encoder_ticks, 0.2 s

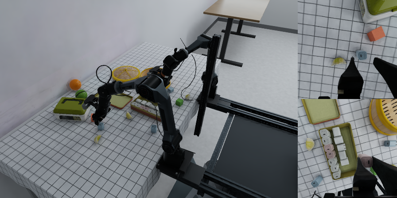R joints 59 97 -74 -19 66 83, 228 -46 119, 25 -12 -96, -28 -96 5, 29. L joints -1 105 -74 3 45 -11, 416 301 76, 30 5 -95, 12 -99 -1, 54. Camera -213 932 875, 37 -70 -61, -88 -47 1
2714,3156,1201,1826,2798,2994,29,2039,3244,1207,2085,2559,1925,54

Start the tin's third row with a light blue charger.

2828,3187,1193,1794,2757,3040,17,2039,3246,1206,2076,2554,1924,55
